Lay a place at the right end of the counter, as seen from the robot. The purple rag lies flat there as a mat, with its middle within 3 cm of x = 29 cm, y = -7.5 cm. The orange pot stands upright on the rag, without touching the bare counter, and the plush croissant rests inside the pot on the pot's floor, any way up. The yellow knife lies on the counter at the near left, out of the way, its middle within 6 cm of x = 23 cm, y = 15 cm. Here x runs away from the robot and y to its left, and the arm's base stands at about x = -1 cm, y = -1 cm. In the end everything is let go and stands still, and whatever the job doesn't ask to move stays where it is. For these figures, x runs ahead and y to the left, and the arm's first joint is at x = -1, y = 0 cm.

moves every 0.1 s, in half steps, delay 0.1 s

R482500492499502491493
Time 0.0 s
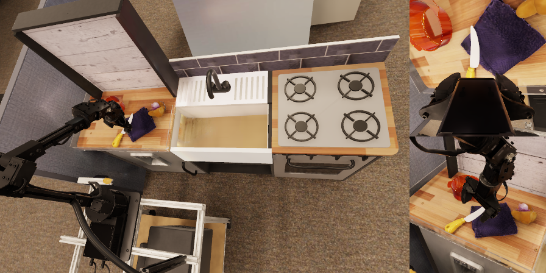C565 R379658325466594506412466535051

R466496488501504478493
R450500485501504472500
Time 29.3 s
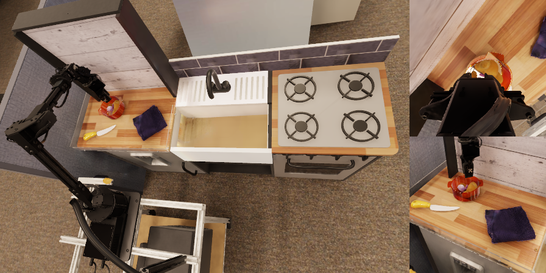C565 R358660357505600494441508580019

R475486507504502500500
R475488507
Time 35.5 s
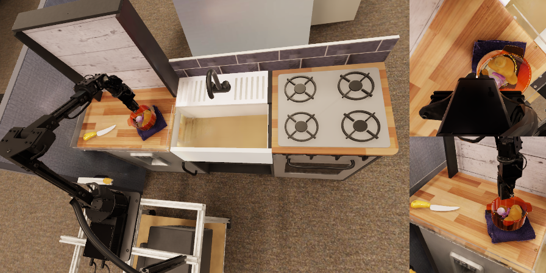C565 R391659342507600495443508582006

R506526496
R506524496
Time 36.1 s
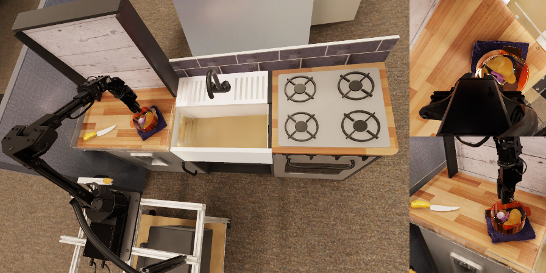C565 R391661341506600495443508582017

R503512497
R503512497
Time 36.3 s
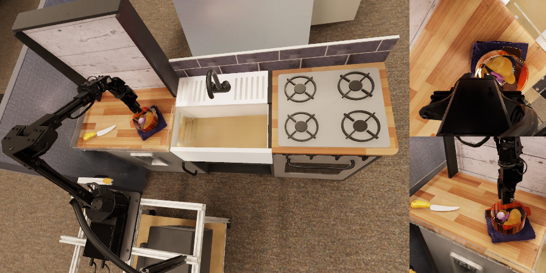C565 R391661341506600495444508582017

R503510497
R501506498
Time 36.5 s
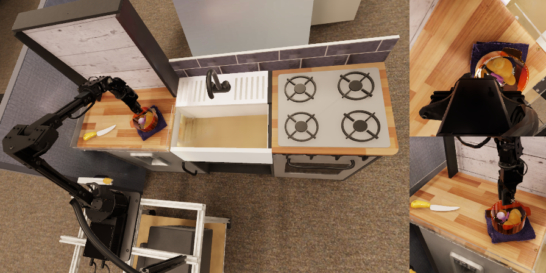C565 R392662341506600494443508582017

hold
hold
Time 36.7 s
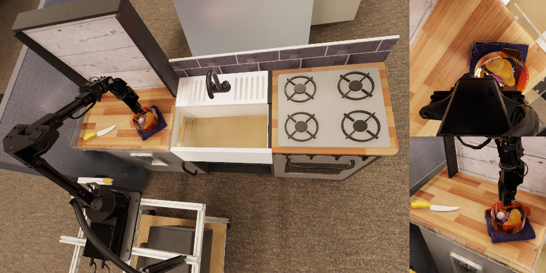C565 R392662341506600494443508582017

hold
R488468502502498501500
R481434505506496502500
R452422486507500503534
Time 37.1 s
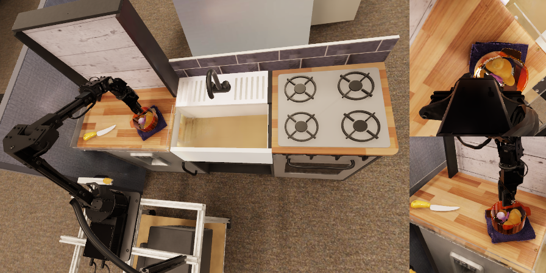C565 R392661340506600493443509582017

R425420466507504505534
R442448477505502504520
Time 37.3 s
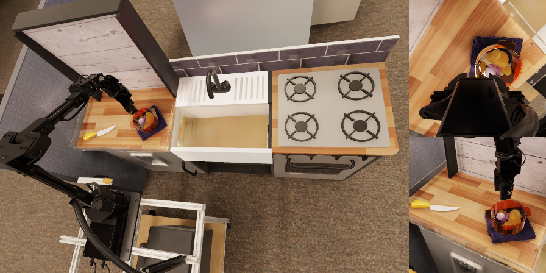C565 R387653339505600496443506582039

R476480490
R495492496
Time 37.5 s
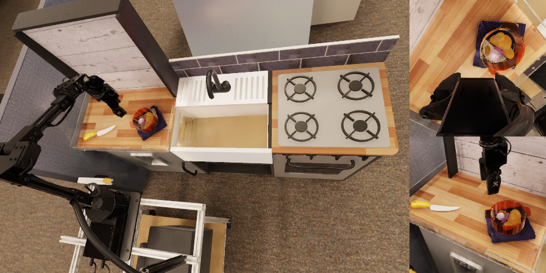C565 R382650338504600498441504581051

R497494497
R494492498
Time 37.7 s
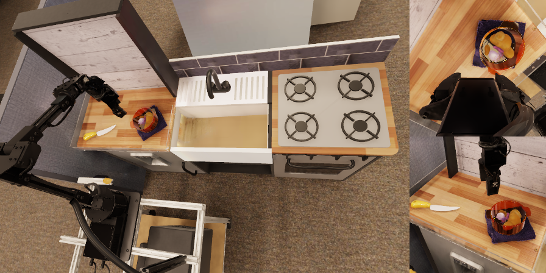C565 R382650337504600498441504581051

R496492498
R496494498
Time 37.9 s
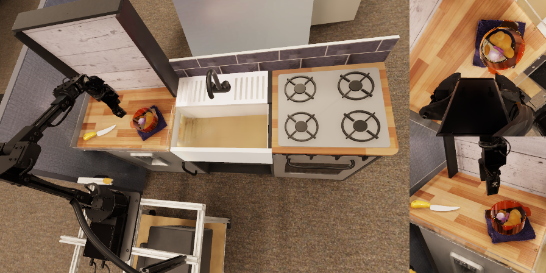C565 R382650337504600498442504581051

R498496499
hold
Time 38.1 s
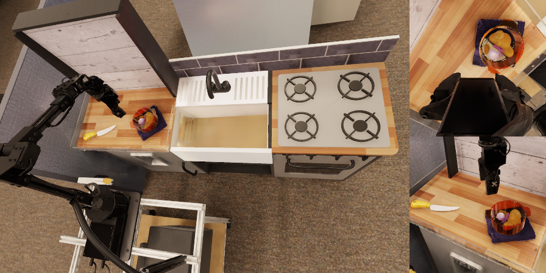C565 R382649337504600498442504582051

hold
hold
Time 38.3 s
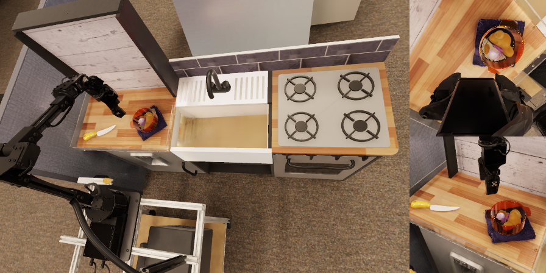C565 R382649337504600498442504582051

hold
hold
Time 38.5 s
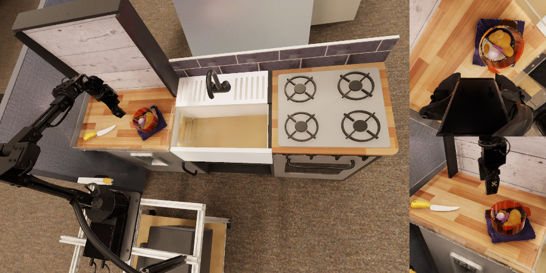C565 R382649337504600498442504582051

hold
hold
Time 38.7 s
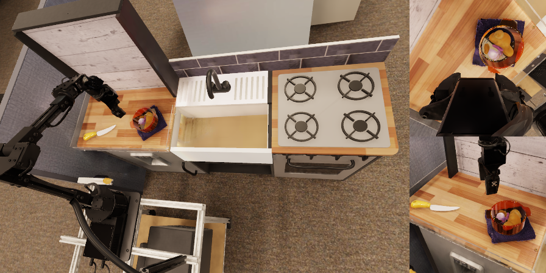C565 R382649337504600498443504582051

hold
hold
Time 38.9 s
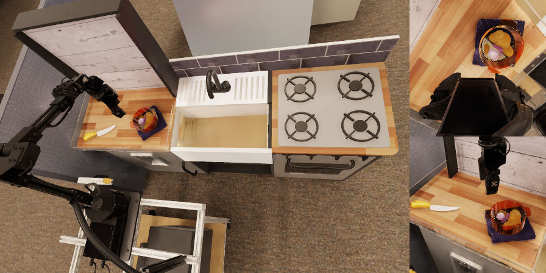C565 R382649337504600498443504582051

hold
hold
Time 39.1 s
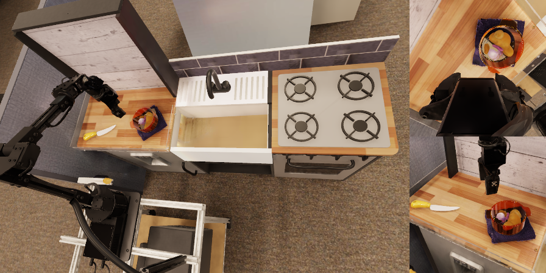C565 R382649337504600498443504582051

hold
hold
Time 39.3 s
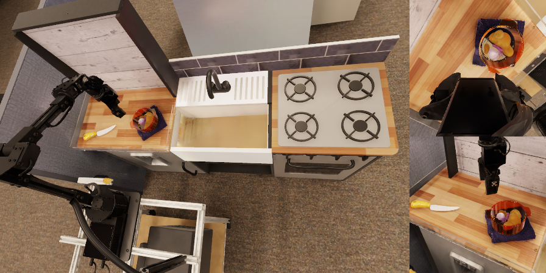C565 R382649337504600498443504582051

done
